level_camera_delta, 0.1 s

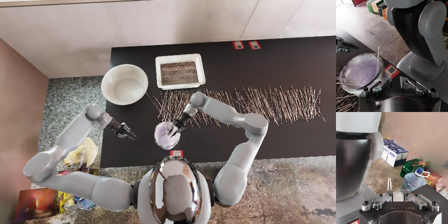R 1 1080 260, -61 45 -65, -78 -23 58, 19. L -222 1062 245, 69 63 -34, -62 27 -74, 19. Camera 1389, -1 93 37, 100 1 0

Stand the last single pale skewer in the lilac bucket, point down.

R522491526507502495501 L500500500500500500501
